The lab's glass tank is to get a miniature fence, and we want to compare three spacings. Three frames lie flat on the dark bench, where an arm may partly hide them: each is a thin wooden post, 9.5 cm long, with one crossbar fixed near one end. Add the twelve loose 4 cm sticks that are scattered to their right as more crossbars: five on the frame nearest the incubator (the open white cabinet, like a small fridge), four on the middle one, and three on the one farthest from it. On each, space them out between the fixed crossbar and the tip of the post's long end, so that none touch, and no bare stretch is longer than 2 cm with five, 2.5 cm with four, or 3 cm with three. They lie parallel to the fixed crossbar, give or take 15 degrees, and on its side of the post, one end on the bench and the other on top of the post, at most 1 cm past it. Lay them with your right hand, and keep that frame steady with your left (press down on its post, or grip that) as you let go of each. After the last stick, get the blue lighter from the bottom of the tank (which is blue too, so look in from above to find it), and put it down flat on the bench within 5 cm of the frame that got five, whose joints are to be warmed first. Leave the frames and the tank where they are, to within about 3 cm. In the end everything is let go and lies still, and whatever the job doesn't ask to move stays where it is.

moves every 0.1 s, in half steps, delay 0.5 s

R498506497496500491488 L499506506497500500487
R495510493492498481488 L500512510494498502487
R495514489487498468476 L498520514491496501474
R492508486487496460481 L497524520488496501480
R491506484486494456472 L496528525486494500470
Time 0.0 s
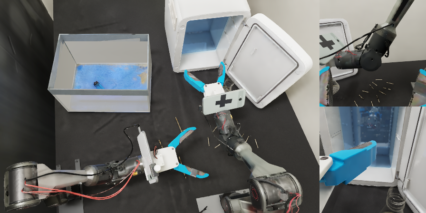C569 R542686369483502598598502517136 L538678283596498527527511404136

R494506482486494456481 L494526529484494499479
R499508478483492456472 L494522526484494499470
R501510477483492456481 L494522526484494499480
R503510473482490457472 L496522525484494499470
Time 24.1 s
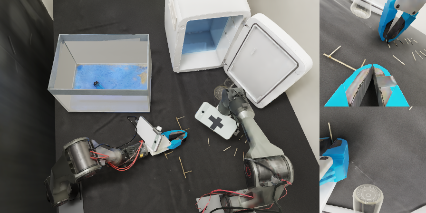C569 R566738322501600500424500565013 L530735310583538541555461426000

R501508492
R501508492
R501508492
R501508492
R501508492
R501508492
R501508492
R501508492
R501508492
R501508492497502500486
R501508492497502500486
R501504492
R501504494
R500504493
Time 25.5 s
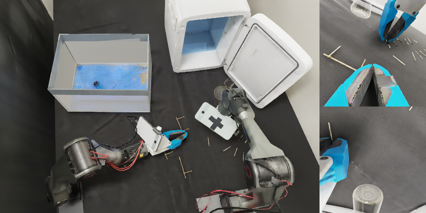C569 R566738322501600501424500565013 L530735310583538541555461426000

R500504493
R500492493
R500480493
R482474498500508500500
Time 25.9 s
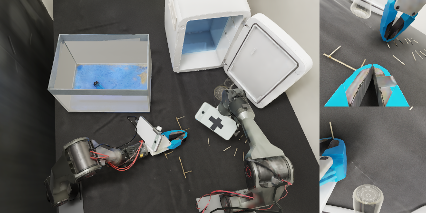C569 R566739322501600501424500565001 L530735310583538541555461426000

R462468505502516503500
R438462517506524505500
R419460523509528506500
R409464523509532509500
R405470521506534513500
R405474518505534514500
R405478518502534513500
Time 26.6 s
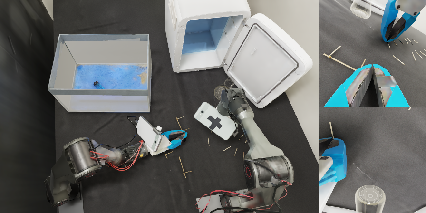C569 R564737322501600501428500570001 L530735310583538541555461426000

R407482517502532513500
R412486514501528512500
R426486510501522512500
R436488511500520510500
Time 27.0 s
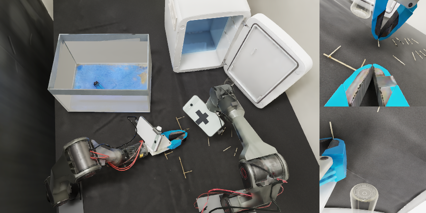C569 R550735326498600505443495582001 L530735310583538541555461426000

R444486511501516509500
R449486511501514509500
R454486511503512508500
R460484509502508506500
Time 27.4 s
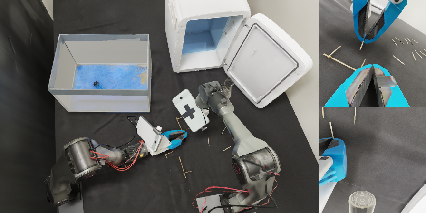C569 R539736328494600505456493589001 L530735310583538541555461426000

R467488509501506504500
R473492507
R477490506
R479490505
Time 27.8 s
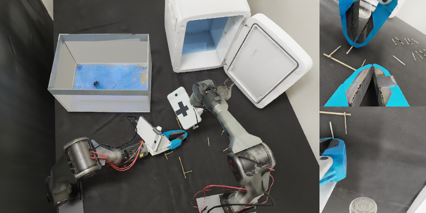C569 R535737328493600505463493592001 L530735310583538541555461426000

R479490505501500504500
R479492505
R478492503
R477488506
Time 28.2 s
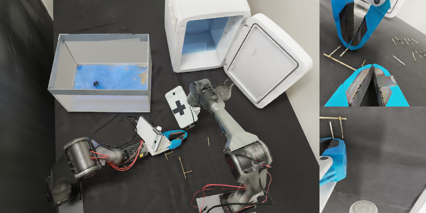C569 R534738329493600504465494593001 L530735310583538541555461426000

R479488505
R478488503
R478488503
R478488503
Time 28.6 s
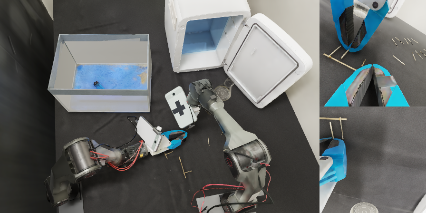C569 R534739328494600503465495593001 L530735310583538541555461426000

R483488504
R488488504
R493490505
R498494504
R498496501
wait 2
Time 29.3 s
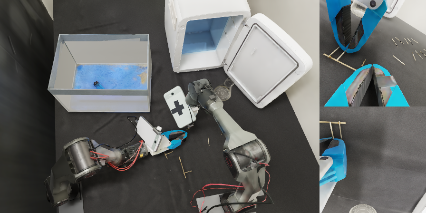C569 R531738329492600503465494593001 L530735310583538541555461426000

hold
hold
R503498500500500500514
R502498499500500500508
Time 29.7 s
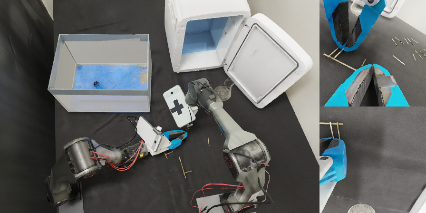C569 R531738329491600504465493593001 L530735310583538541555461426000

hold
hold
hold
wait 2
R500496500
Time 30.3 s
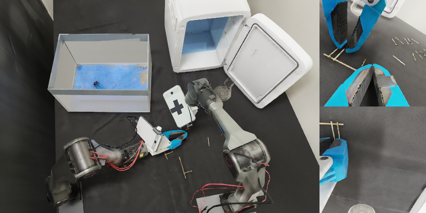C569 R531738330491600504465493593007 L530735310583538541555461426000

R500490503503500500500
R512484506506504501500
R521478509506506501500
R540480501503498498507
R557486494501488494507
R575490481500476490500
R585494474499468488500
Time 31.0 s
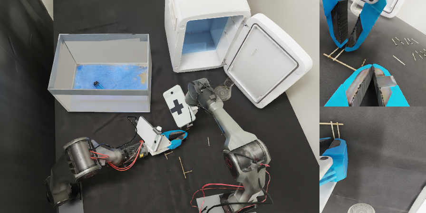C569 R531736330491599506465491593007 L530735310583538541555461426000

R591496472498464487500
R594498473498464487500
R592500471496464488500
R592502471496464488500
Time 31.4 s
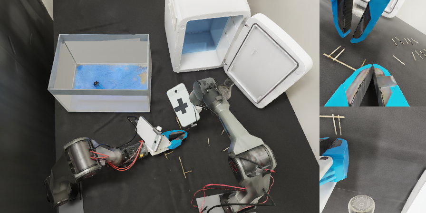C569 R536732330490599508462489592013 L530735310583538541555461426000

R592506471496462488500
R592510471494462487500
R586514473494464487500
R577514477493468490500
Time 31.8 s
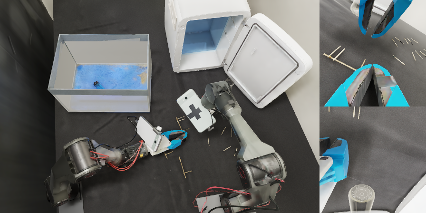C569 R550731326494600507443491582013 L530735310583538541555461426000

R564512479494474492500
R554512483494478495500
R546512485495482496500
R540512487495484496500
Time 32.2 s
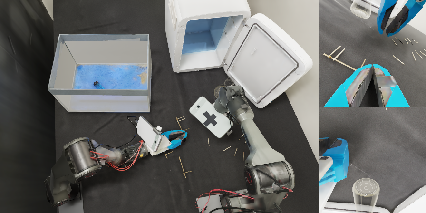C569 R563732322498600504428496569013 L530735310583538541555461426000

R534510488498486497500
R530508491498488497500
R524506495498492497500
R519512499
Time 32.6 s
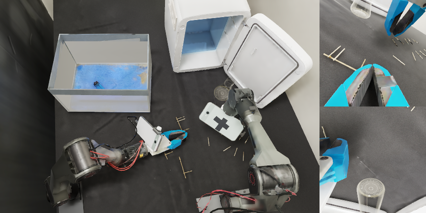C569 R570733320500600501421499561013 L530735310583538541555461426000

R514516500
R513522501
R513520501
R511516502
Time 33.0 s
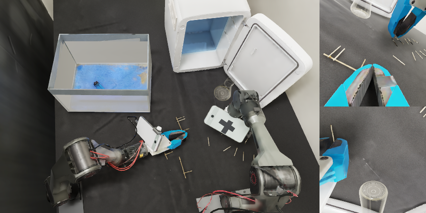C569 R573734319500600500418500557013 L530735310583538541555461426000

R511512502
R511512502
R513512501
R512510499
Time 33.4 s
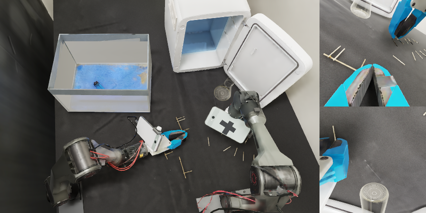C569 R573735318500600500417500556013 L530735310583538541555461426000

R510508500
R506506501
R503502500
hold
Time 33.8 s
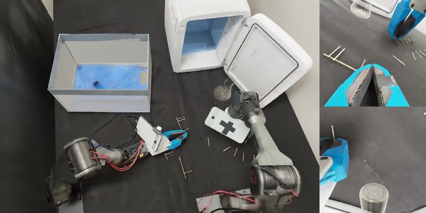C569 R573735318500600500417500556013 L530735310583538541555461426000

hold
hold
R500506500
R501512502
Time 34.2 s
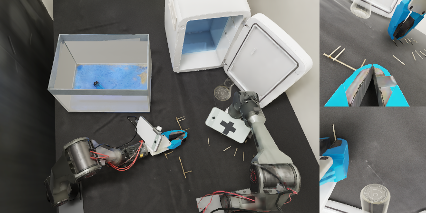C569 R575737318501600499417501556013 L530735310583538541555461426000

R500516503
R500518503
R500512503
R500506503
R500506503
R500508503
R500506503
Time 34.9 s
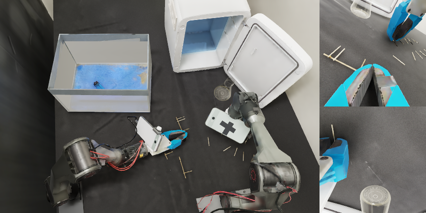C569 R575738318501600499417501556013 L530735310583538541555461426000

R500506503
R500506503
R500506503
R500506503
R498506501
R500506503
R501506502
R500506503
R500506503500500500486
R500506503500500500486
R500504497
R499502496
R500502497
R499502496
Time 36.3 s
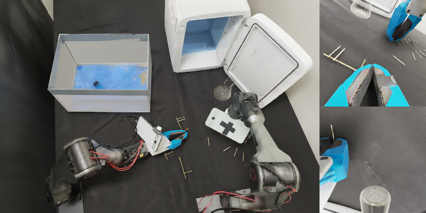C569 R575739319501600500417501556001 L530735310583538541555461426000

R499490496
R500478497
R480474499501508502500
R459468507506516501500
R435464512507526503500
R419460513508532504500
R413460515507536507500
R409462513506536508500
R408468512503536510500
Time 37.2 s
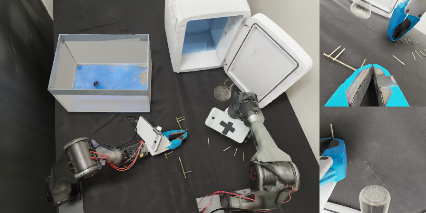C569 R574739319501600500418501558001 L530735310583538541555461426000

R405474508501536512500
R404478507501536512500
R404480507499536513500
R407484507499536513500
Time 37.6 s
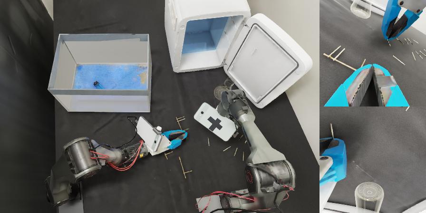C569 R560735323500600504431497572001 L530735310583538541555461426000

R416486506498532511500
R431484503497526510500
R440484501499522508500
R448484500499518508500
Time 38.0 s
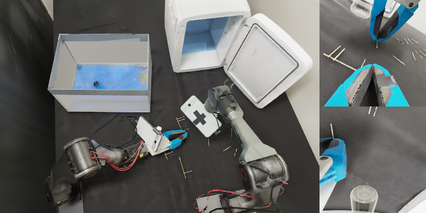C569 R548735325497600505444494582001 L530735310583538541555461426000

R454484498497516507500
R458484500499512506500
R466482500499510506500
R473486497498506504500
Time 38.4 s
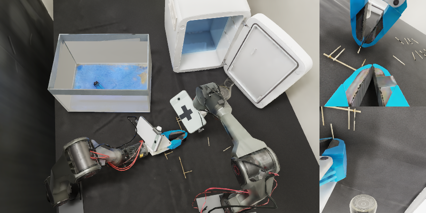C569 R537736326494600505458493590001 L530735310583538541555461426000

R479490495
R484488494
R485488496498502504500
R485490496
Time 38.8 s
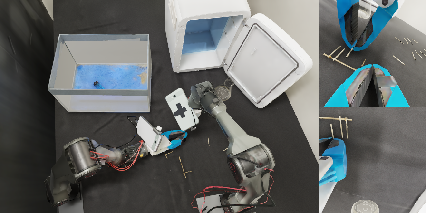C569 R533737327493600505463493593001 L530735310583538541555461426000

R485492496
R484488499
R486488498
R487488495
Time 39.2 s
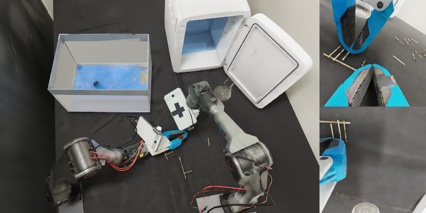C569 R533738327493600503465495593001 L530735310583538541555461426000

R487488495
R487488495
R487488495
R487488495
R488488496
R488488501
R491490501
R500492503
R506494501
R506496501
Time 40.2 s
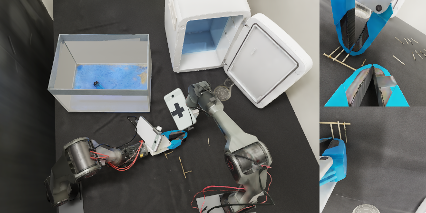C569 R532739326493600503465495593001 L530735310583538541555461426000

R507498500
R506498498
R504500499
hold
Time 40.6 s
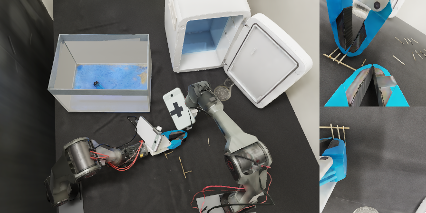C569 R530738326491600503466494594001 L530735310583538541555461426000

hold
hold
hold
hold
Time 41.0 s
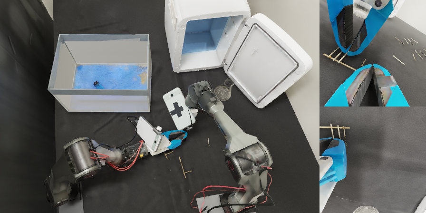C569 R530737326491600503466494594001 L530735310583538541555461426000

hold
R500502500499500498514
R500502500499500498508
hold
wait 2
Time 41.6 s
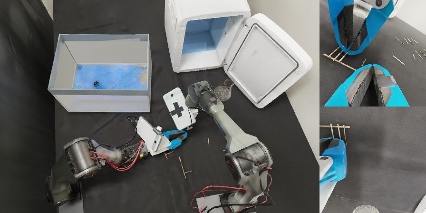C569 R531737326491600503466494594001 L530735310583538541555461426000

hold
hold
R500496500
R500490503503500500500
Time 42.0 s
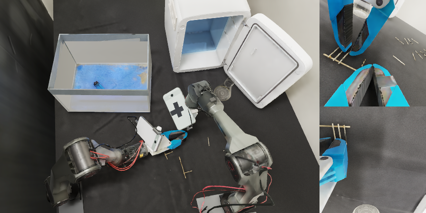C569 R531737326491600503466494594007 L530735310583538541555461426000

R510482507504502502500
R521476509507506503500
R537474503506502501506
R554478496504496499506
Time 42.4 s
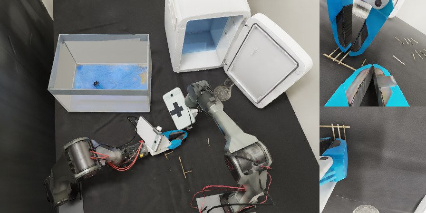C569 R531737326492600503466494594007 L530735310583538541555461426000

R570486485502490496500
R583490478500484493500
R587492475500482493500
R589492476500482493500
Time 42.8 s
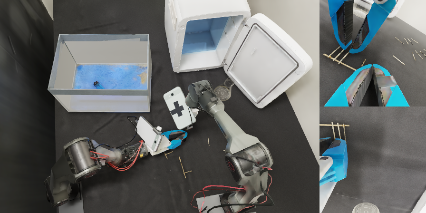C569 R532735327491599505467492594009 L530735310583538541555461426000

R587492475500482493500
R586494476500482493500
R586496476500482493500
R586498476500480493500
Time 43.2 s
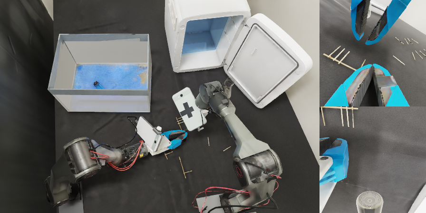C569 R543733325493600505461492592012 L530735310583538541555461426000

R587498475498480494500
R585500474498480494500
R585502474499482496500
R585504474499482496500
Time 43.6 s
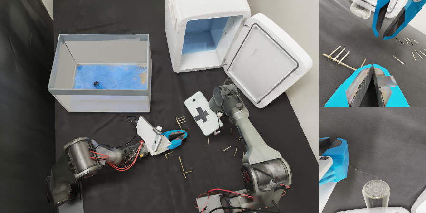C569 R558731322496600505452494588012 L530735310583538541555461426000

R586506476499480496500
R585508479499480496500
R579508480499482496500
R570508485499484496500
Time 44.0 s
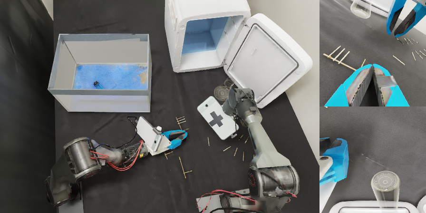C569 R570731318498600503445496583012 L530735310583538541555461426000

R557506491500486497500
R548506495502488499500
R541508495502490499500
R535510495502492499500
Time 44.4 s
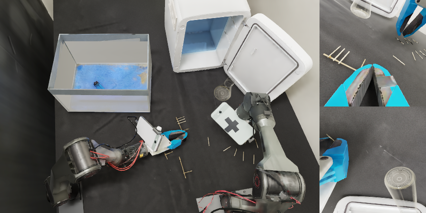C569 R583733314500600501437499578012 L530735310583538541555461426000

R529510496502492499500
R525510497502494499500
R519508499
R513512501
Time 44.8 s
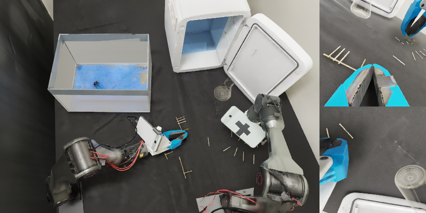C569 R590733312500600500433501574012 L530735310583538541555461426000

R510518503
R508522504
R507520503
R507514503
